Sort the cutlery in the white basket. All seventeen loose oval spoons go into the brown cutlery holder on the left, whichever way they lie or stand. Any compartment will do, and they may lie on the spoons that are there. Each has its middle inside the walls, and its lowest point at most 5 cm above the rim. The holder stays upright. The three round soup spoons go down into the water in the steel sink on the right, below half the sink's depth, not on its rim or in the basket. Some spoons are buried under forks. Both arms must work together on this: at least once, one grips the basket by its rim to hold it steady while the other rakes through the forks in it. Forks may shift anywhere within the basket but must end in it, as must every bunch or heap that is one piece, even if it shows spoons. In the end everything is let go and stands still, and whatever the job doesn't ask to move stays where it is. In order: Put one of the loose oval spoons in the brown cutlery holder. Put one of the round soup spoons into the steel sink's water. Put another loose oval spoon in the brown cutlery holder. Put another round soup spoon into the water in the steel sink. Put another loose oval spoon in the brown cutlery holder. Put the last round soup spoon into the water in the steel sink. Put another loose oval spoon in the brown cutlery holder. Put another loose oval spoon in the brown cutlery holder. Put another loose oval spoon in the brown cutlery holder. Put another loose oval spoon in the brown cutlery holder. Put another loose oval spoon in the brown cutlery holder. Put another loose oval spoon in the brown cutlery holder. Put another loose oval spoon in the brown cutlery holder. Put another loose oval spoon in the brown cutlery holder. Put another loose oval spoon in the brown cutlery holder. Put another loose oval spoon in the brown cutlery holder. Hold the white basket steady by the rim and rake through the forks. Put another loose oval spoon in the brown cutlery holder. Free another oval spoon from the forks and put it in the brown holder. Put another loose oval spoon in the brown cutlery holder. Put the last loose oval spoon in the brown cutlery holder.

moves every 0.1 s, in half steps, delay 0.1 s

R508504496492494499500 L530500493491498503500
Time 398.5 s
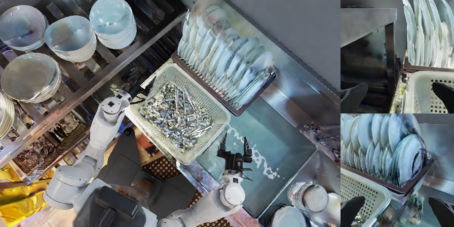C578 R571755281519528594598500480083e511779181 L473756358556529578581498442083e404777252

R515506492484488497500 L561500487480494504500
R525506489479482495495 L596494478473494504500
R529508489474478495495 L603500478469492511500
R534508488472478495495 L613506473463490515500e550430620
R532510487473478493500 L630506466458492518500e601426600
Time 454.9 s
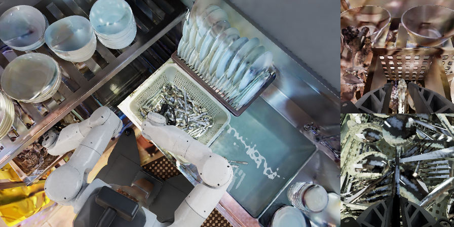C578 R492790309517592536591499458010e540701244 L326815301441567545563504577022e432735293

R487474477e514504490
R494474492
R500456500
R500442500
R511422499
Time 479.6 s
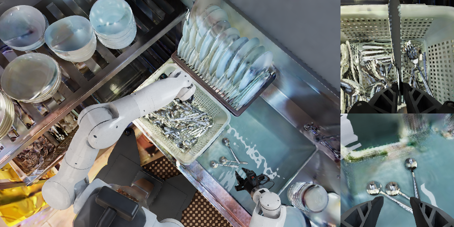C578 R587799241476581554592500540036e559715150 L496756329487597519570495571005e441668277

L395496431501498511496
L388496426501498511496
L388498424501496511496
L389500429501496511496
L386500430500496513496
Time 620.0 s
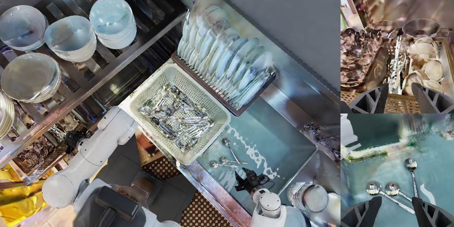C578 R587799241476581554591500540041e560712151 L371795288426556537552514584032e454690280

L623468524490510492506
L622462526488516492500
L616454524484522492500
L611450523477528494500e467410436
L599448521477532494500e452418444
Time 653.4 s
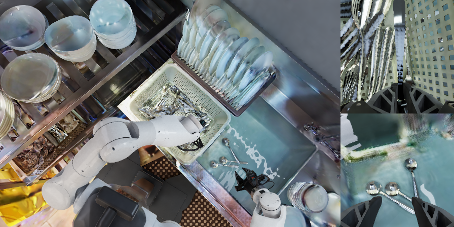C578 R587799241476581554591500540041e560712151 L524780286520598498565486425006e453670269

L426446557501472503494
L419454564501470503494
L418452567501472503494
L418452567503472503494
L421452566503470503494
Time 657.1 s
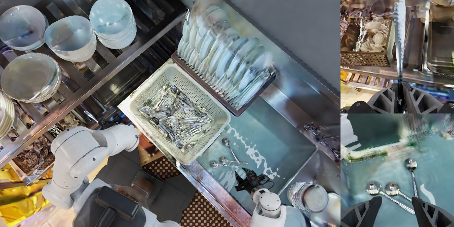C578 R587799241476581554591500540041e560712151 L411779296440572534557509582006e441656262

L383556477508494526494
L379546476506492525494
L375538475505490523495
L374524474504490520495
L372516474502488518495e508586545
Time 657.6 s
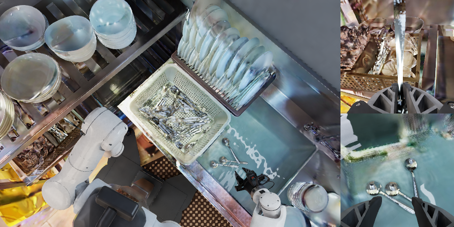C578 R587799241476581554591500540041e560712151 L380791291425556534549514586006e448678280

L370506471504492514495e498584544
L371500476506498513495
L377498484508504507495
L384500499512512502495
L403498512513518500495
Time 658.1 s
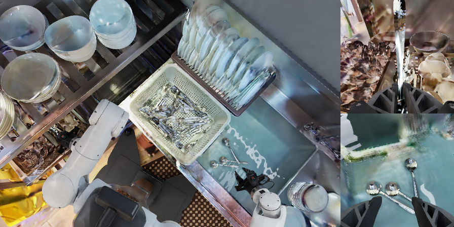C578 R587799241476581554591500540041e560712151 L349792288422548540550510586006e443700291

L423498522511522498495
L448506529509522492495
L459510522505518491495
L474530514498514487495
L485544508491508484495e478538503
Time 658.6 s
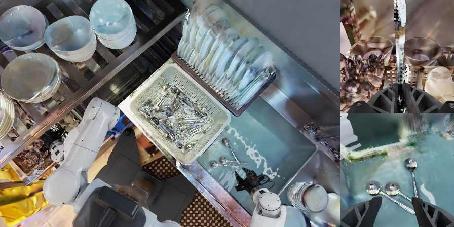C578 R587799241476581554591500540041e560712151 L336796292434552555565501576006e432717298

L493552508487504481495e490524499
L496556507485500482495
L496550505486498487495
L498544506487498487495
L499536504489498490495
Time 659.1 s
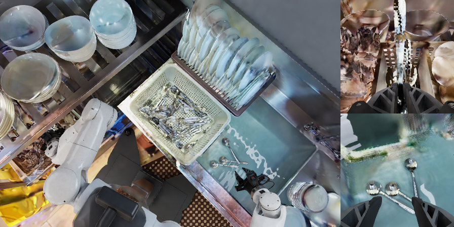C578 R587799241476581554591500540041e560712151 L336808293443567548565502576006e429721298

L496530505491498490495
L498526506492498491495
L496522505494498494495
L499520504493498496495
L499518504495498496495
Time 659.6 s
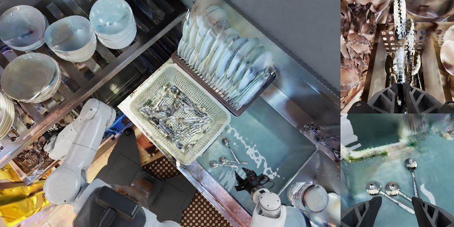C578 R587799241476581554591500540041e560712151 L335816292448576539564504577006e427722298

L501510504
hold
hold
hold
L499500502500500500516
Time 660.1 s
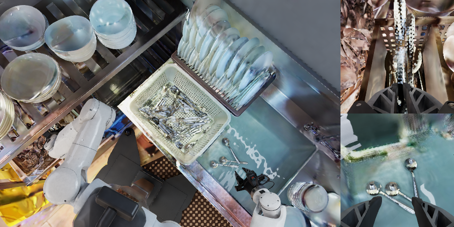C578 R587799241476581554591500540041e560712151 L335818293448576539564504577006e427723298

L499500502500500500516
L499500502500500500512
hold
hold
hold
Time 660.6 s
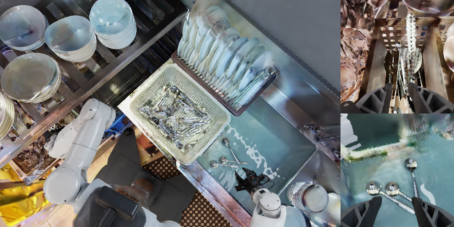C578 R587799241476581554591500540041e560712151 L335818293448576538564504577020e427722298

hold
L516476489507496511500
L533450477512494521500
L561434464513492525500
L573422459514490532500
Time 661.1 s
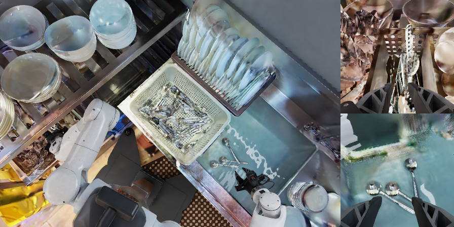C578 R587799241476581554591500540041e560712151 L341809290437565542560506580020e436716295

L596434473507490523505
L609450488500490513505
L618462512498492506508
L621472518496496499506
L623472524496502494508e495382458
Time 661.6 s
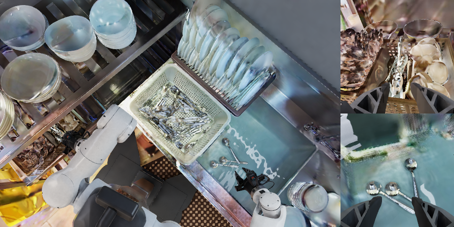C578 R587799241476581554591500540041e560712151 L368796288426556536551513585030e452692283

L621468524496504492506e476388464
L621464524496504488506
L620458526494508487500
L614450524494510485500
L612446523492510485500
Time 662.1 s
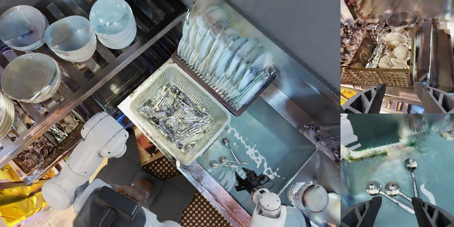C578 R587799241476581554591500540041e560712151 L398786293433565535556514581038e448666269

L611440521489510482500e447418438
L611438521490512480500e436428445
L610436518490512480500
L610436518488514479500
L612442523490514480500
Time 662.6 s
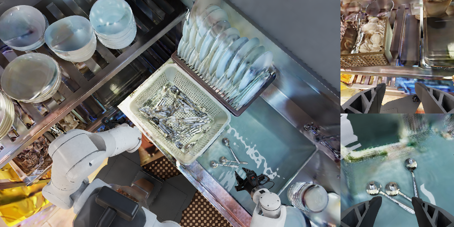C578 R587799241476581554591500540041e560712151 L426770296448579533567514573038e437649255

L614446524490512480500e464482488
L619460528490512480500e480496510
L623472531490510480500
L624492533489510484500
L624506540491510484500
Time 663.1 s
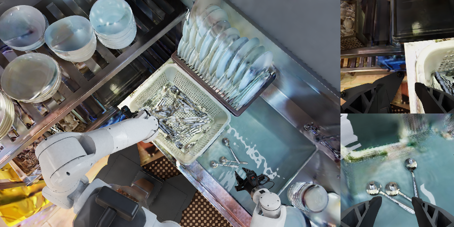C578 R587799241476581554591500540041e560712151 L456762303465589528575509565038e434649256

L621520541492510487500
L619528542494508487500
L617532542492508487500
L616532543492508487500e540570558
L616530545494506487500e540578558
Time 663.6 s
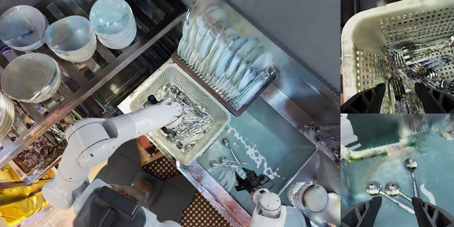C578 R587799241476581554591500540041e560712151 L485769314477594524581505558038e446663267

L619532540492506487500
L612530538494508487500
L602528536494506487500
L576518530495504490500
L559514524498504493500
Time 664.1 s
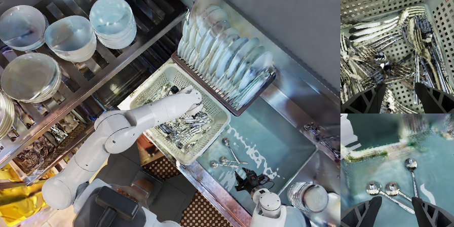C578 R587799241476581554591500540041e560712151 L510776323487598518585501553038e456682276

L533506513e511542510
L511502504e499516508
L504498499
hold
hold
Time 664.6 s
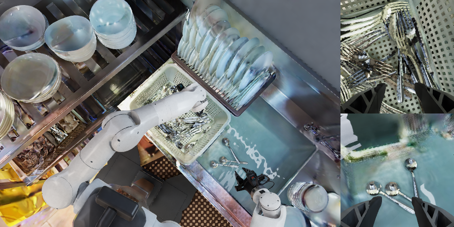C578 R587799241476581554591500540041e560712151 L515777325489598518585500552038e458689277

L501502496
L501502496
hold
L502522494503498503479
L505544491507498504479
L508554488509500505488
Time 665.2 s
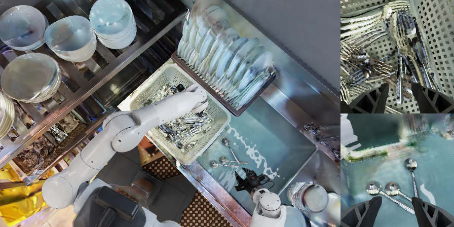C578 R587799241476581554591500540041e560712151 L515781324487597520585500553019e459691277

L505552491511500506500
L501552498507502504500
L496552505e501544511
L496538511e495538515
L499526504
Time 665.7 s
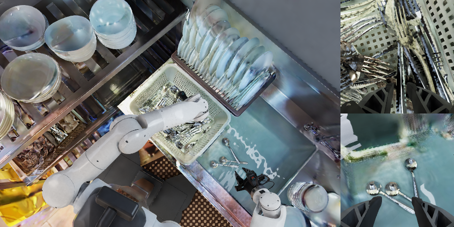C578 R587799241476581554591500540041e560712151 L515794324484596525585500552017e462699276

L499514504
L498510506
L499506504502498501482
L498506499501500503483
L497506497499500502490e496508507
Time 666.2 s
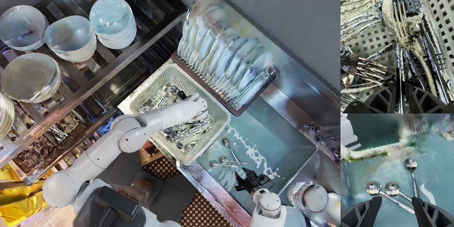C578 R587799241476581554591500540041e560712151 L515795325485595525585499553010e462702277

L499504497500500500490e494506506
L499506496498500499490
L497488495
L498470493
L499464483
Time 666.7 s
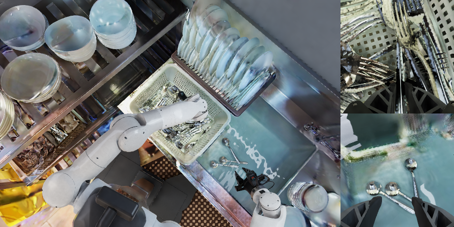C578 R587799241476581554591500540041e560712151 L515793324484595525585500552010e461700278

L499470472
L496482461
L496484461e485472508
L495486458e484476509
L498486457
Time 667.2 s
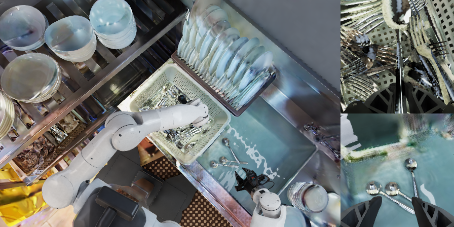C578 R587799241476581554591500540041e560712151 L514787316484595525585500553010e458692278

L498486457
L497486459
L498480476
L498472493
L499452502e484480505
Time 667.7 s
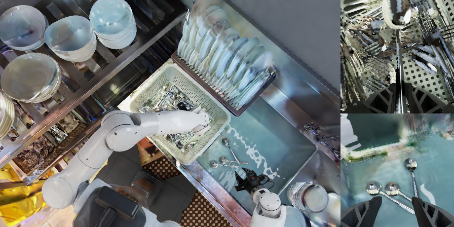C578 R587799241476581554591500540041e560712151 L514783308484595525585500553010e456686278

L501438498e482474502
L484426509499494497490
L466420518499490497490
L440432533499482497490
L425452536497478497490
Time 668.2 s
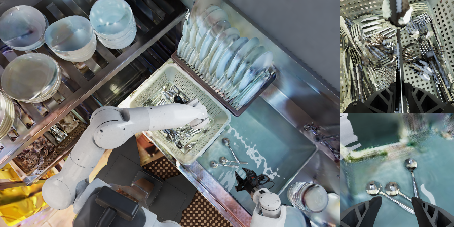C578 R587799241476581554591500540041e560712151 L507765312484596523581499559010e448676279

L424464538496480499490
L434468533496482499490e453464503
L450476523498486499490e468470495
L459480522501490498490
L480490508
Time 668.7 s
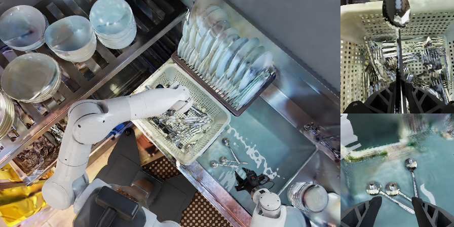C578 R587799241476581554591500540041e560712151 L492758320482597518571500570010e436668281

L493496502
hold
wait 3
L467500485503498505490
L434500469506496508490
L403500455507496511490
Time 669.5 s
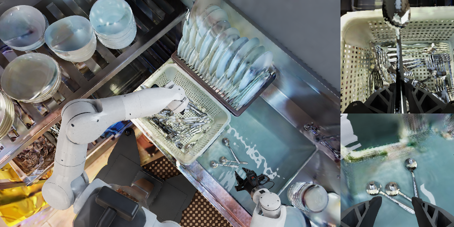C578 R587799241476581554591500540041e560712151 L487757318480596519570500572010e432665281

L388500443506496513490
L379504440506496515490
L378508442507496517490e445456462
L378518448507496517490e458462463
L378524455509496518490
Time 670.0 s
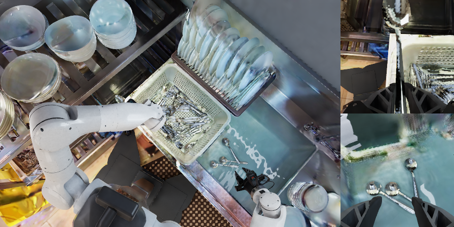C578 R587799241476581554591500540041e560712151 L455758304467591526566502575010e416654275

L378538461508494520490
L379548464508494522490
L381558470507494523490e521498494
L384564476507496523490e539506503
L386562483509496524490
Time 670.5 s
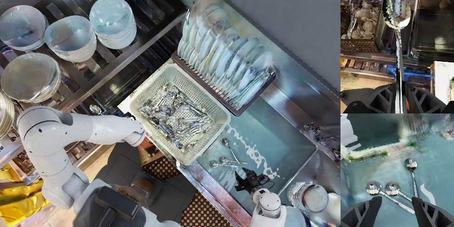C578 R587799241476581554591500540041e560712151 L425771298450581532561506579010e415654274

L385566478507494523490
L388568477505492523490e569544532
L387562479504494525490e583554530
L382556479502494524490
L378550474501492522490
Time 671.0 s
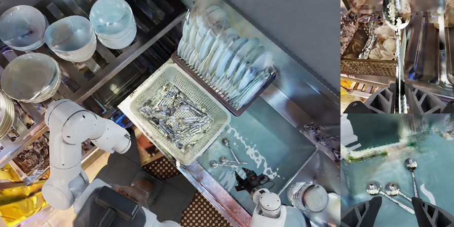C578 R587799241476581554591500540041e560712151 L400786294435568533555511583010e427664282

L377542471502490518490e528574541
L375534470501492515490e533574532
L374524472502498511490
L376520469503500509490
L375516475507504504490e509592530
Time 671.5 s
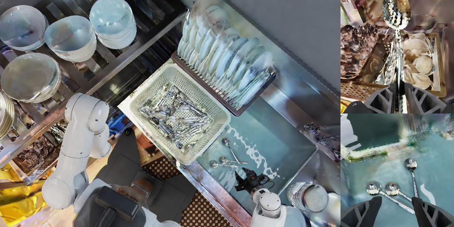C578 R587799241476581554591500540041e560712151 L365796288425558533549515586010e431686293

L381514489510510501490e508600526
L402504509511518499490
L419504521512520496490
L438508528511520493490
L451512521507518492491
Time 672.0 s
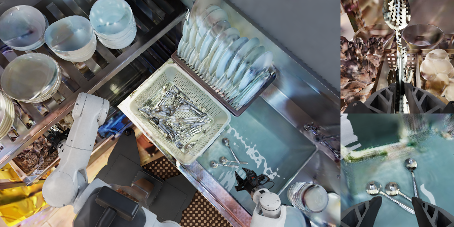C578 R587799241476581554591500540041e560712151 L344798290433557548561504579010e426704300

L470532513498510487491
L484552503489504484490
L497554503488500485491e503526499
L498550499487498489490e509524497
L504544501487500489491
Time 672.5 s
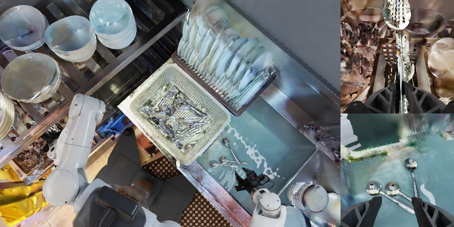C578 R587799241476581554591500540041e560712151 L339810291444569547565501576010e420713301

L500536500490498492491
L500530500491496495491
L502528501491498495491
L503524503494500494491
L502522501494498494491
